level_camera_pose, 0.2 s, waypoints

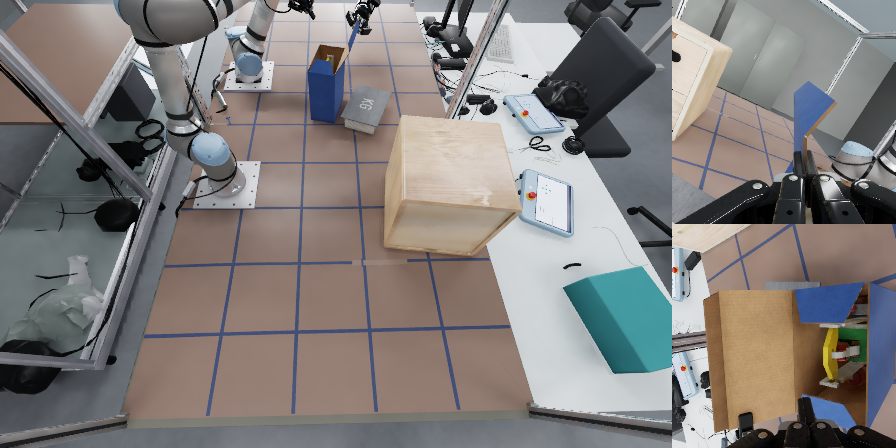R -82 577 1259, 56 82 -13, -80 57 19, 0. L 95 661 1314, -22 0 -97, -85 -48 19, 4. Camera 993, 2 87 49, 100 -2 0
R479644565556582487420557519000 L524665579478500403415452519004

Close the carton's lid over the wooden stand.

R479644565556582487420557518000 L523665578478500403414453520000
